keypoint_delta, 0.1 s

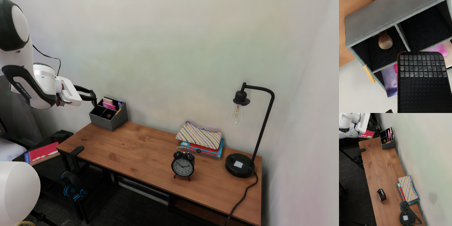R -421 420 895, 60 48 63, -60 -25 76, 57. Camera 643, 0 51 86, 100 1 0

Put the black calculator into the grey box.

R477511503474461558512491488
